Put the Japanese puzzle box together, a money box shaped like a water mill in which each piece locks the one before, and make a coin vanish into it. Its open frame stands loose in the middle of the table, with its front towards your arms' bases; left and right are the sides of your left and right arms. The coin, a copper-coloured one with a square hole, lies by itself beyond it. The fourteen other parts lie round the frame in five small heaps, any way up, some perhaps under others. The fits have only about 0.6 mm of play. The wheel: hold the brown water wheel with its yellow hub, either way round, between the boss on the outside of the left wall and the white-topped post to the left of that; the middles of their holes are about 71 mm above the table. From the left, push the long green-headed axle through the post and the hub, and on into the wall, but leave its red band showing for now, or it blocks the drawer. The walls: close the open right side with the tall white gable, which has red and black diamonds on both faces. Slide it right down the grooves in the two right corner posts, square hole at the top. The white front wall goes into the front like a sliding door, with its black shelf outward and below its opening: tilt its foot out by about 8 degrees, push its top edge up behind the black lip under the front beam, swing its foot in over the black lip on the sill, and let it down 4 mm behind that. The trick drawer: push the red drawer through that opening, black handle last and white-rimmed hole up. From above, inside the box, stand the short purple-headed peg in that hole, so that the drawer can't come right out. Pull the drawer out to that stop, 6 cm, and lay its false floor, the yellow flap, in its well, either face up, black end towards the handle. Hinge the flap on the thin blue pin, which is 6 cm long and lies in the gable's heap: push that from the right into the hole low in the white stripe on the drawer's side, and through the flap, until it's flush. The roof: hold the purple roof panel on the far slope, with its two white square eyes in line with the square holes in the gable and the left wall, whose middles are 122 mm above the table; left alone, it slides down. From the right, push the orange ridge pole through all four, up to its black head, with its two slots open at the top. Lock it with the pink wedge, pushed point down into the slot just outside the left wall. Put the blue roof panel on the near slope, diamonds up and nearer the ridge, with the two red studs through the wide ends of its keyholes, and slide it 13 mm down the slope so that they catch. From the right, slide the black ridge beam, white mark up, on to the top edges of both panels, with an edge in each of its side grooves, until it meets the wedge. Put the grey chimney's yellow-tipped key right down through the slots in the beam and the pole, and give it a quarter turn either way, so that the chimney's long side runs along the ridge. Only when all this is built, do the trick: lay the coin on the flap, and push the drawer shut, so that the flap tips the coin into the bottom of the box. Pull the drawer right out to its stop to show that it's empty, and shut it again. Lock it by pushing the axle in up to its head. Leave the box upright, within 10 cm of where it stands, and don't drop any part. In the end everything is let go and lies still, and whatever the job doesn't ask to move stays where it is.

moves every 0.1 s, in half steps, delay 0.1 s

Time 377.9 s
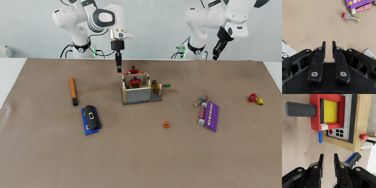C553 R471693433506574433509433427022e397575530 L594654425500600500436500423017e610579543

R482526494504498498479
R490530496504500496479
R498532500504500496480
R504532500
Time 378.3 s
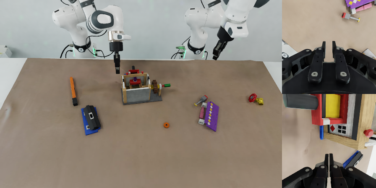C553 R469695432505575434510433426001e398575529 L594654425500600500436500423017e610579543

R508530498
R512526496
R512520494
R510514494
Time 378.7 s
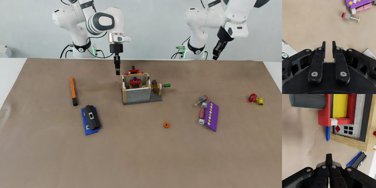C553 R470698433505575434510434425001e399574527 L594654425500600500436500423017e610579543

R506510492
R504506492
R502506492
R502506494
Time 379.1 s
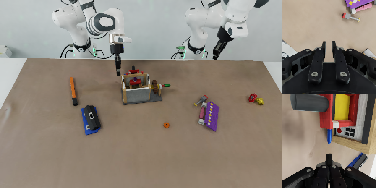C553 R470698433505575434510434425001e400574526 L594654425500600500436500423017e610579543

R502506496
R504506498
R504504498
hold
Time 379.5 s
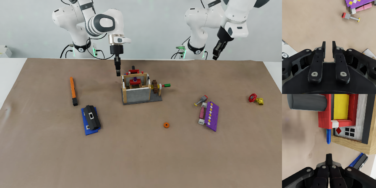C553 R471699432507575434509434425001e401574525 L594654425500600500436500423017e610579543

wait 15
R504498502
R508496502
R508496502
R508496502
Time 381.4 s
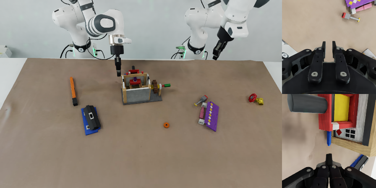C553 R471700432507575435509434425001e402574524 L594654425500600500436500423017e610579543

R506498502
R504498502
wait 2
R508498502
R512498502
R512500502
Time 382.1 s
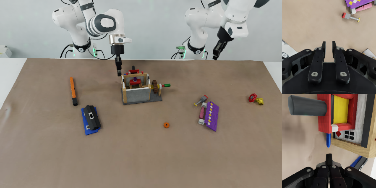C553 R472699432508575434509434426001e402574524 L594654425500600500436500423017e610579543

R508502502
R502504502
R500504502
R500506502
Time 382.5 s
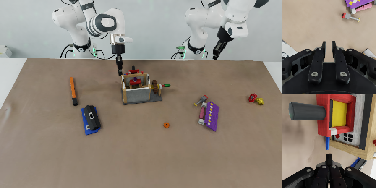C553 R473699432508575434509434426001e402574525 L594654425500600500436500423017e610579543

R500504500
R500504500
R500506500
R500504500
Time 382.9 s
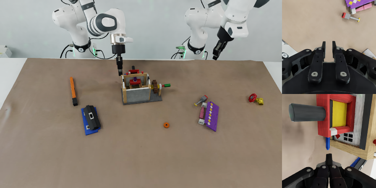C553 R473699433507575434508434426001e402574524 L594654425500600500436500423017e610579543

hold
hold
hold
R506500498
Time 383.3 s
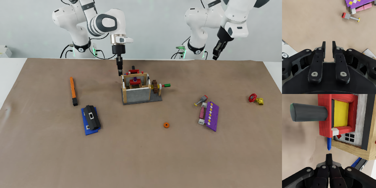C553 R473699433507575434508434425001e402574524 L594654425500600500436500423017e610579543

R510500500
R514500500
R518500502
R520500502
R520500502
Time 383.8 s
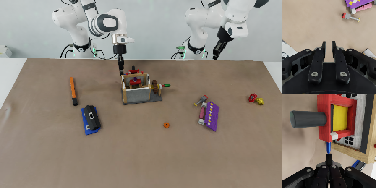C553 R476699433507575434508434425001e403574523 L594654425500600500436500423017e610579543

R520500500
R518500500
R518500500
R518500502
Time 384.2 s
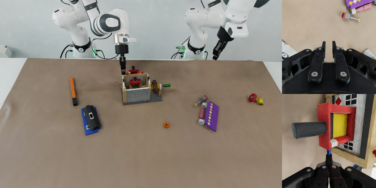C553 R478699433507575435508434425001e404574522 L594654425500600500436500423017e610579543

R520500502
R520500502
R520500500
R520500500
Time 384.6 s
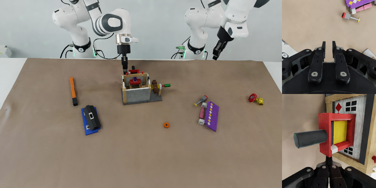C553 R481699434507575435508434425001e405574520 L594654425500600500436500423017e610579543

R518500500
R518500500
R518500500
R524498502
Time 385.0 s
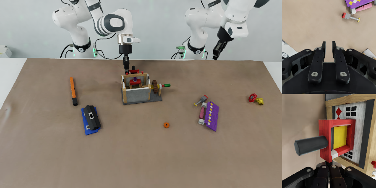C553 R483700433506575434508434425001e406574519 L594654425500600500436500423017e610579543

R524498502
R524496502
R524496504
R524496504
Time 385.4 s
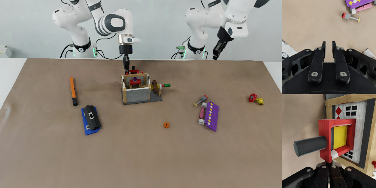C553 R483700433505575434508434425001e406574519 L594654425500600500436500423017e610579543

R524496504
R524496504
R524496504
R524496504
R508496502
R494496500
R480482500
R466468497
R458440497504502494500
R450412497508506492500
R448386497516514488500
R448372497524518486500
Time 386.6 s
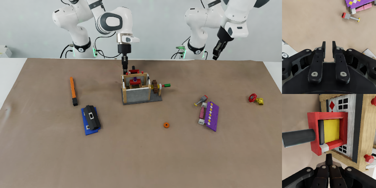C553 R479693431502580440504440420001e401574523 L594654425500600500436500423017e610579543

R442372493528524486500
R440380487530528486500
R440394477530530488539
R439406465532532491539
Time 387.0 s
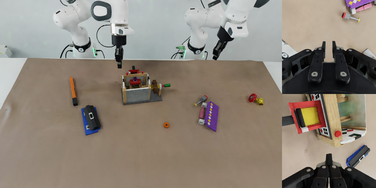C553 R471676429499589455488456411002e390575528 L594654425500600500436500423017e610579543

R437420457532534493538
R433428449532534495524
R431440443532534497511
R431452437534536499500
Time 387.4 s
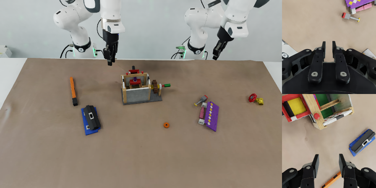C553 R461666424495596473470473408040e387575527 L594654425500600500436500423017e610579543

R453470445524526498500
R449480439522526502500
R441486435524530504500
R447488445518524504500
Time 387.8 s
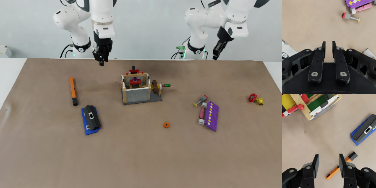C553 R454662418492599489457486411040e390575521 L594654425500600500436500423017e610579543

R437490435520528504500
R429496431524530506500
R439496441520526504500
R433504433520528506500
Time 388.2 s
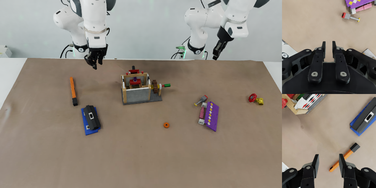C553 R446662412489599503446496416040e396574513 L594654425500600500436500423017e610579543

R429512429522530508500
R439508441518524508500
R433518435520528510500
R429524433522530512500
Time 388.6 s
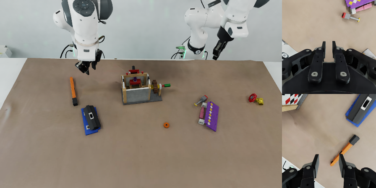C553 R439665406486598516436503423040e403576503 L594654425500600500436500423017e610579543

R437520441518526510500
R433530437520528512500
R431538437522530514500
R437532445518526514500
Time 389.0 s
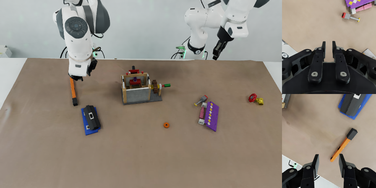C553 R432670401483594529426508433040e411579492 L594654425500600500436500423017e610579543

R435544443518528516500
R437552443520530518500
R441546449516528516500
R441556447516530518500
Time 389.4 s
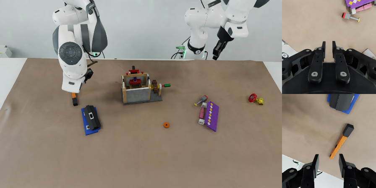C553 R427677396481589540420509441040e417585481 L594654425500600500436500423017e610579543

R443562449518530520500
R447560455516530520500
R449568455516528522500
R451574457516528524500
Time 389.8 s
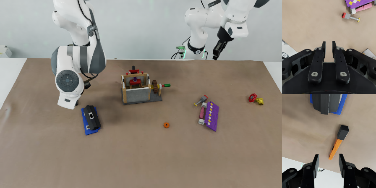C553 R421689392479582553412508452040e422597467 L594654425500600500436500423017e610579543

R455574459516528524500
R461550465510522518500
R464544471506518516500
R466536477504516514500
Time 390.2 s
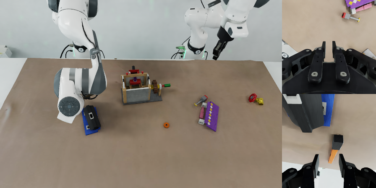C553 R419701390476574563408504460040e425608457 L594654425500600500436500423017e610579543

R468528484502516512500
R470522486500516510500
R470518492498514508500
R470512496496512506500
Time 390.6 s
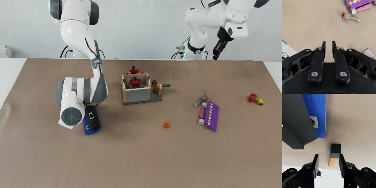C553 R418707390475571566407502463040e426613453 L594654425500600500436500423017e610579543

R470508498496510504500
R470506500494510504500
R470508502494510504500
R470512504494510504500
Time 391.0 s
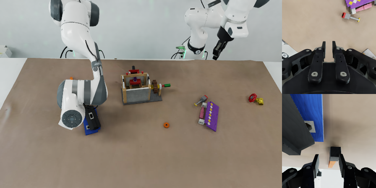C553 R417708391475570567407502464040e426614453 L594654425500600500436500423017e610579543

R470512504492510504500
R472510502492508502500
R472508500492508502500
R472506502492508502500
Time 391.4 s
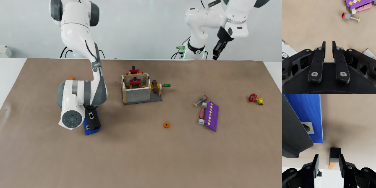C553 R417709391475570567407501464040e426614453 L594654425500600500436500423017e610579543

R472506502492508502500
R472506502492508502500
R472506502492508502500
R472504504494508502500
R476504506496506502500
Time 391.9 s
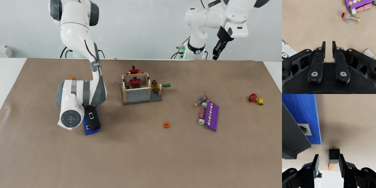C553 R416709391476572565406500466040e425614453 L594654425500600500436500423017e610579543

R480502508
R486502508
R490500506
R492498504
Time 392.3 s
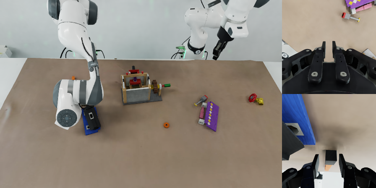C553 R414711392478572566405500468040e424613453 L594654425500600500436500423017e610579543

R492492500
R494488496
R494488496
R496492498
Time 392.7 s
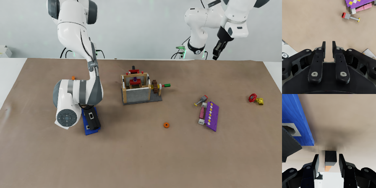C553 R414710392477572565405499468040e424612454 L594654425500600500436500423017e610579543

R498498500
R498502500
hold
hold
